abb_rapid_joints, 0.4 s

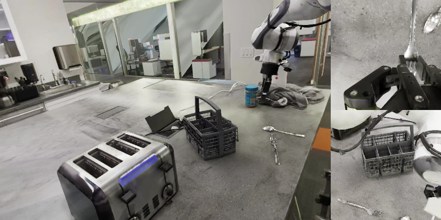R joints -41 43 -10 -82 23 116 -80, 496 -485 129, 11 24 -96, -31 93 20, 21. Camera 229 567 504, 62 -70 -36, -78 -62 -13
MoveAbsJ [-41.0,42.5,-10.4,-82.3,23.4,116.0,-79.7], vmax, fine, tool0;
g_MoveTo 21.3;

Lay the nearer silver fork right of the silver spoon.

MoveAbsJ [-34.6,48.2,-17.1,-84.1,17.0,127.2,-66.0], vmax, fine, tool0;
g_MoveTo 0.4;
